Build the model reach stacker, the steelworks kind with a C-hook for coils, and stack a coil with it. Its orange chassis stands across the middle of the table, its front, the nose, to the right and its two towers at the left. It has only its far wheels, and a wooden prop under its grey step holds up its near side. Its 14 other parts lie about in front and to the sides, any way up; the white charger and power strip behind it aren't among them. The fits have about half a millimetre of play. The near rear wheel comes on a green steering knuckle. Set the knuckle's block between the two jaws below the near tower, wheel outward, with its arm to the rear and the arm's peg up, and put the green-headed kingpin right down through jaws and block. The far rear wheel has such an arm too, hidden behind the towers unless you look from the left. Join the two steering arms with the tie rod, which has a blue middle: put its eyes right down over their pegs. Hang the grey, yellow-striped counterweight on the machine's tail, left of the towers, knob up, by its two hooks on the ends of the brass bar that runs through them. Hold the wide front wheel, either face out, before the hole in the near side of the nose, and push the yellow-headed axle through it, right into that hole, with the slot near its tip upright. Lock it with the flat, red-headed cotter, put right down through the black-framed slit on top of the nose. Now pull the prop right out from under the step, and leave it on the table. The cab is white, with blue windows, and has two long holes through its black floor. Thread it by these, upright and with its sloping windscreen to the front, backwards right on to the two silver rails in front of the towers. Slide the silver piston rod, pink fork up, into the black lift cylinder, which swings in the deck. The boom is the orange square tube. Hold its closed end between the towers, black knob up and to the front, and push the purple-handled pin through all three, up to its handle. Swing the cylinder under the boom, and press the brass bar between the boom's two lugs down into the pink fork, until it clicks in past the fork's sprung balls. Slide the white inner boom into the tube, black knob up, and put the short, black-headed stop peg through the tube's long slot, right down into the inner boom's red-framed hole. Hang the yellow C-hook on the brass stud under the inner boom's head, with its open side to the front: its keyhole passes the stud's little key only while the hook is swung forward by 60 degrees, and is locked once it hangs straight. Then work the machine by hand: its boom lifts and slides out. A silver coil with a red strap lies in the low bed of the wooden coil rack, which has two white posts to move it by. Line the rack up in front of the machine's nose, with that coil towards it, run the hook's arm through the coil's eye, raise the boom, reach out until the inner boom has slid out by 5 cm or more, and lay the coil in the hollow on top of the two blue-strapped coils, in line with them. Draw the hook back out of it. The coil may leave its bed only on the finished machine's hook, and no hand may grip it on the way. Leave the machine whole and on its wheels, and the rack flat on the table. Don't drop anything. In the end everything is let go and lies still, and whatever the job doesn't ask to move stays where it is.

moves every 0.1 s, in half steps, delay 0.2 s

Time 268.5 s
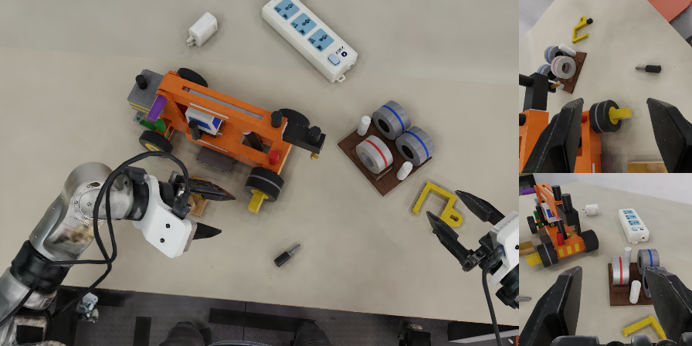C571 R558694304440520577579501562045e570689226 L489696299582557499457561433047e426686265

L536534485533558534500
L530536486535558533500e544470550
L524536486535556533500e541464545
L520538487535556533500
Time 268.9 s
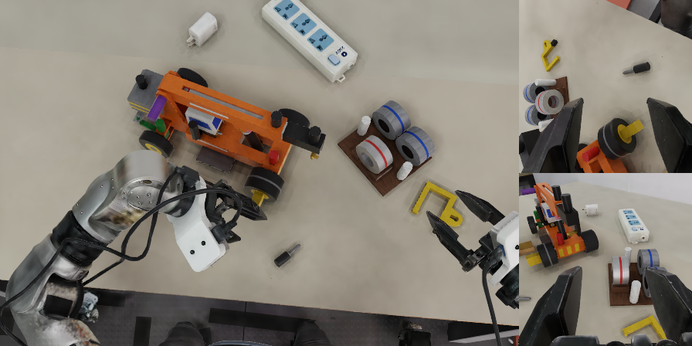C571 R558694304440520577579501562045e570689226 L497701296567573486428560466047e435685275

L520538487533558532495
L515534492537558531495
L511532494539558531495e547466530
L511532494539558531500e546462528
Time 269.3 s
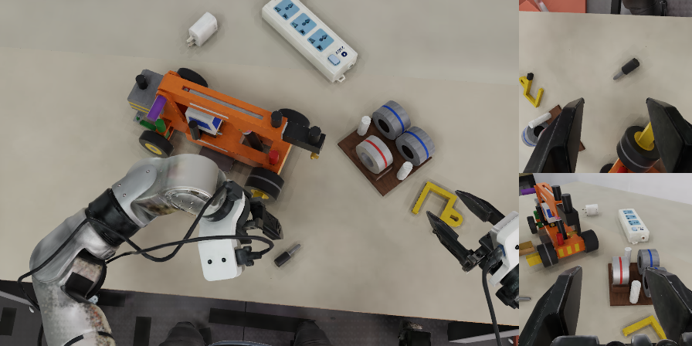C571 R558694304440520577579501562045e570689226 L501706293547587483413548506045e442680282

L511532494537558531500
L515536490535560531500
L514532496537560531500
L510528501541558531500e556470512
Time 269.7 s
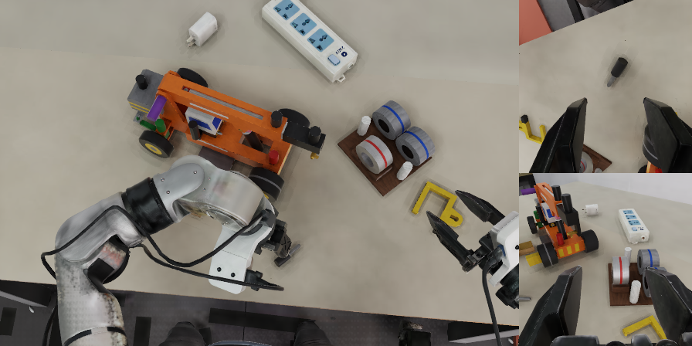C571 R558694304440520577579501562045e570689226 L503712292526596490415528545042e451675287

L507522503532546524500e542466510
L502518502525534521500
L504512499512520510500
L505504503507510505500
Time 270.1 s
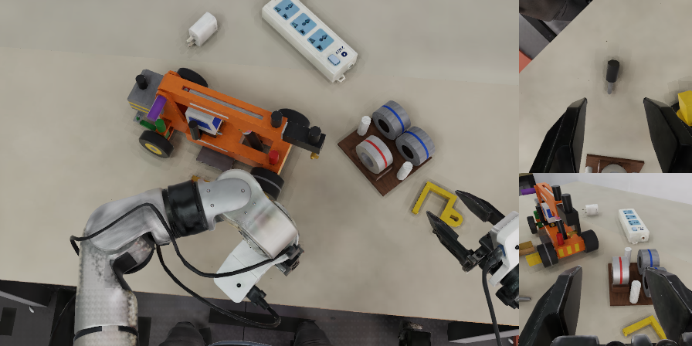C571 R558694304440520577579501562045e570689226 L504716291510599504432504573042e459672289

L505498505504504501500
L505496503
L505496503
L505496503
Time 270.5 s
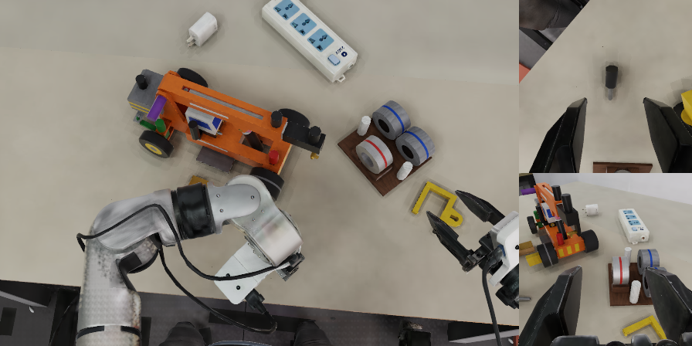C571 R558694304440520577579501562045e570689226 L504718291508600506436501577042e461672289

L503496504
hold
hold
hold
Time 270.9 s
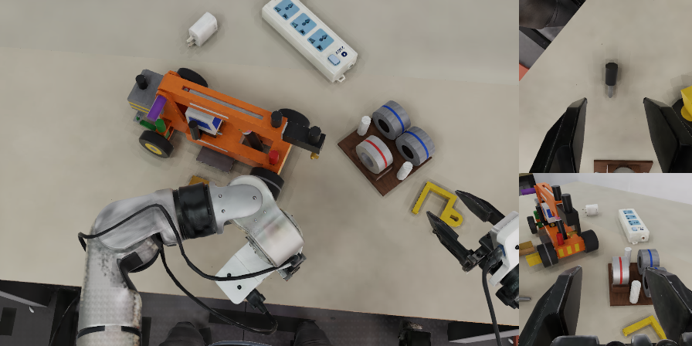C571 R558694304440520577579501562045e570689226 L504717291508599507436499577042e461671289

hold
L504524499
L506542501
L505548503
L503540506e504510497
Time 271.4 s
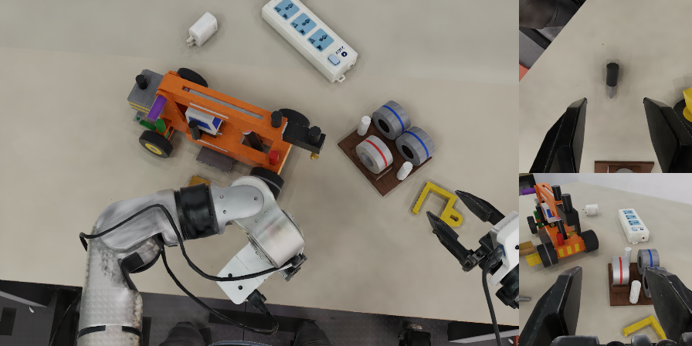C571 R558694304440520577579501562045e570689226 L505719291508599507437500577042e461672289

L503532506e502504500
L501530504
L500526502
L500524500
